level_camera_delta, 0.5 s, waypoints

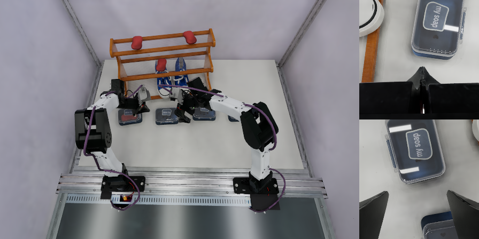R -4 886 509, -70 70 13, 19 0 98, 93. L -174 888 528, 80 56 22, 25 3 -97, 0. Camera 960, -1 88 47, 100 1 0

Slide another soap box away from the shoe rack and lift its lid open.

R501501499500500500501 L511503492496504496500
